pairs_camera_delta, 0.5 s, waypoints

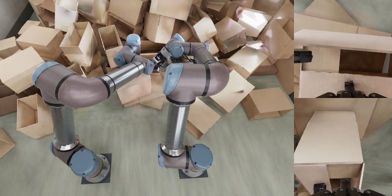R 2 -179 1101, -65 61 47, 38 78 -49, 0. L -83 -186 1136, -3 45 89, -89 40 -23, 0. Camera 1119, -1 -52 -86

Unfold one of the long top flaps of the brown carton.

R: position x=+12 y=+23 z=-21 rotation rx=-1.0 ry=-2.7 rz=+1.6 grip=+1 | L: position x=-10 y=-3 z=-12 rotation rx=+0.3 ry=+1.3 rz=+2.2 grip=-1
